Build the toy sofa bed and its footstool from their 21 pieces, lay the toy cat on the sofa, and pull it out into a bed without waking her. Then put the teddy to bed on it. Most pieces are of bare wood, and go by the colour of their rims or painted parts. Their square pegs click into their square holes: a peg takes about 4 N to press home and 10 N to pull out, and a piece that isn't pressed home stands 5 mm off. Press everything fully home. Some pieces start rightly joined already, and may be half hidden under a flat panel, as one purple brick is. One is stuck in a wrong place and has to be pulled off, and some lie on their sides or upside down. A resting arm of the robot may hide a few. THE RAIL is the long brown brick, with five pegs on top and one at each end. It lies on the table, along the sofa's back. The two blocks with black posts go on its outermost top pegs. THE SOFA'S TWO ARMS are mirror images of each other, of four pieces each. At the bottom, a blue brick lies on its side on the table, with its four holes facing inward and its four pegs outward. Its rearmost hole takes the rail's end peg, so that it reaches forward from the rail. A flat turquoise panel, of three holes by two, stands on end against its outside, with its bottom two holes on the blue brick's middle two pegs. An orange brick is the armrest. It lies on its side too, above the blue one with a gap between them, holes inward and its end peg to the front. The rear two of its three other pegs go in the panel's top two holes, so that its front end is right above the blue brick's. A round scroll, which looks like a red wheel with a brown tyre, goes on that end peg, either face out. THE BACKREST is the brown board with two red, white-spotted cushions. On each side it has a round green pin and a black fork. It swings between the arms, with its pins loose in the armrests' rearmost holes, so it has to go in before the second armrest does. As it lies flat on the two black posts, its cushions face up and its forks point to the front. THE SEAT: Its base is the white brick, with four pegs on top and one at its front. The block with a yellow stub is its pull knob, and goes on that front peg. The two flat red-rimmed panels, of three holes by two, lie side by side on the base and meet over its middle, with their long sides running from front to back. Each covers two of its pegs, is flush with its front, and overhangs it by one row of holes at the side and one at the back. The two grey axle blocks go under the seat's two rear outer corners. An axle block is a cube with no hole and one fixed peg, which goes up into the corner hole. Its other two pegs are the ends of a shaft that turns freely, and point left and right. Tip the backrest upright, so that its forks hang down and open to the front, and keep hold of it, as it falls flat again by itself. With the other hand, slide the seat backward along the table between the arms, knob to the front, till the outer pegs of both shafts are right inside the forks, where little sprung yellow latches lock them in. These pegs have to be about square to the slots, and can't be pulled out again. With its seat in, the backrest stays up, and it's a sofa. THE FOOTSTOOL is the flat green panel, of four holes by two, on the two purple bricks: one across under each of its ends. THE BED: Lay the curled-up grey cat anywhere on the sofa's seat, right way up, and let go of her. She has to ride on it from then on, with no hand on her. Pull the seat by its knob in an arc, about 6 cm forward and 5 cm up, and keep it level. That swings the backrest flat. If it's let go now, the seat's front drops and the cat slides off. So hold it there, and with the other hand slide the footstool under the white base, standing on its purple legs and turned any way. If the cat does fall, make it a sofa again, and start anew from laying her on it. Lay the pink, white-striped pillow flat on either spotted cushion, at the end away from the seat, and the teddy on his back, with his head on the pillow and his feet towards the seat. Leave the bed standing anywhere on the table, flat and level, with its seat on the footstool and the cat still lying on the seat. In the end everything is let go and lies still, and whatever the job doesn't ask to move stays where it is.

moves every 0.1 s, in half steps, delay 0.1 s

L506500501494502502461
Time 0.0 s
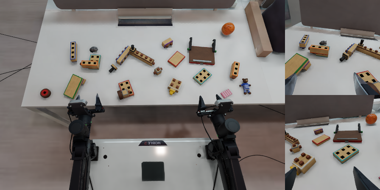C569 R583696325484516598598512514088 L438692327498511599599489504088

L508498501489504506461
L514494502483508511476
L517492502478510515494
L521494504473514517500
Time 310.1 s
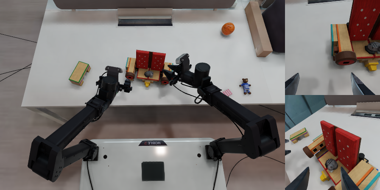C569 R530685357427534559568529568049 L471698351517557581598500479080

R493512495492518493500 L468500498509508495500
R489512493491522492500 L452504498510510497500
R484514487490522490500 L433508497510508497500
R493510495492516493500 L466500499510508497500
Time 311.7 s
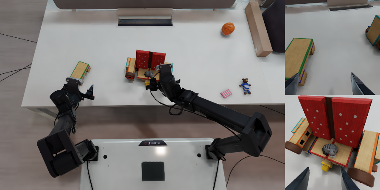C569 R519695349468560574595518526049 L427707348525539589596499473080

R493518501494518492500 L468500498513512500500
R486520501494522492500 L452506500514510499500
R482526497491526489500 L436514497514508499500
R494520499495518491500 L466502499513510500500
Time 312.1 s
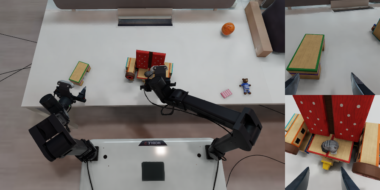C569 R516699349480565574598514515049 L417711348528534590596499471080

R492524499494522489500 L470508504513510500500
R483530501493528488500 L462520510512510498500
R485532497493524488500 L462520507510508500500
R494536499494522487500 L484514513510508500500
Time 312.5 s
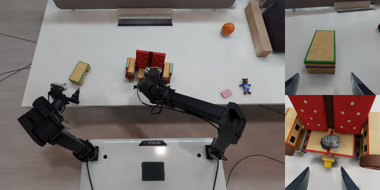C569 R512703348493569572600508502049 L408715349530529591595500469080

R495536507497520490500 L500514516507508499500
R494536505497518490500 L505514516504506499500
R497528505498514491500 L506508513504506499500
R501520507501510494500 L505502506
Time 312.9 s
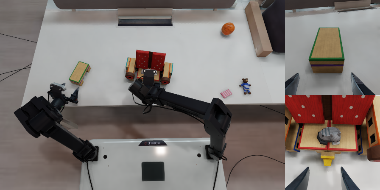C569 R510710348504572569600502491049 L406719351531527591594502467080

R503518507502506496500 L504498502
R503516507502506496500 L506496501
R503514510503506497500 L506496501
R502514512503504497500 L504496499
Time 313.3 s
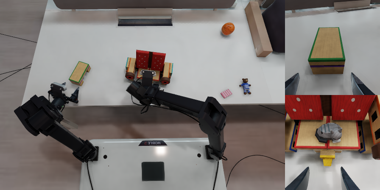C569 R509713348507573568599501489049 L406720352532527591594503467080

R502514512503504497500 L504496499
R502512509503504497500 L507496499
R503506507503504497500 L504498499
R503500507
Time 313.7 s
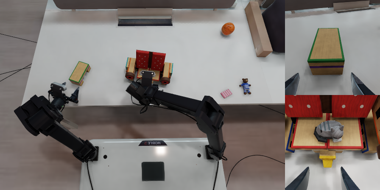C569 R509716349508573568599500488049 L406719352533526591594502466080

R503500507
R505500506
R505500506
R504500505
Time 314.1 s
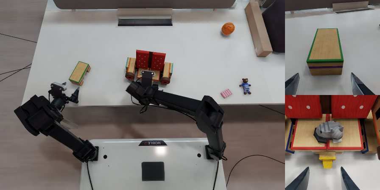C569 R509716349509572569599500487049 L406719352533526591594502465080

hold
hold
hold
hold
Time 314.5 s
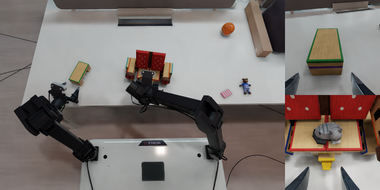C569 R510716350510572569599500486049 L407719352533526591594502465080

R500514510 L504508512
R501526517 L505514522
R501522514 L502512519
R502520512 L501510517
R500520510 L502510519
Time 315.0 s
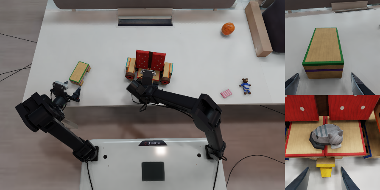C569 R510719353510571570599501485049 L408721354534525590593501464080

R502524509 L502510519
R499520506 L501508514
R498518504 L498508514
R498516501 L499506511
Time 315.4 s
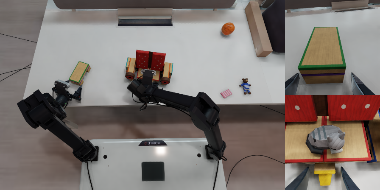C569 R511722355511571570599500485049 L409723357534525590593502464080

R500516503 L499506511
R498518504 L500506513
R498516501 L500506510
R499510498 L499502506
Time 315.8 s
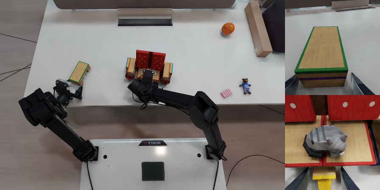C569 R511724356511571570599500485049 L410724359534526590593502464080

R499506498 L495500504
R497506497 L497502503
R499506496 L497502503
R500506497 L496502501
